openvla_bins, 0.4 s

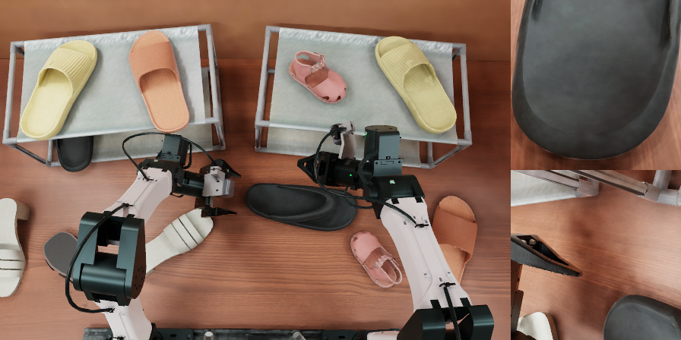R 115 -13 827, -71 -17 68, 68 6 73, 33. L -53 59 935, 85 22 49, -9 96 -27, 93. Camera 969, 0 -28 -96

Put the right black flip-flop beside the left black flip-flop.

102 104 117 139 135 137 92 128 128 128 128 128 128 255
